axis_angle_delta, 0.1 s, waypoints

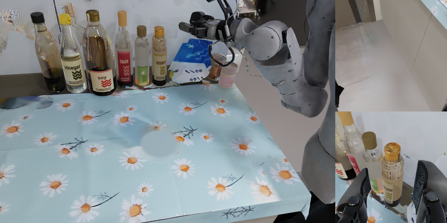R 408 -321 250, 64 -76 -12, -77 -64 -1, 50. L 356 451 180, 90 -36 -25, -37 -93 2, 121. Camera 633 402 546, -19 -74 -65, -98 20 6

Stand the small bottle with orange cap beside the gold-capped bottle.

done
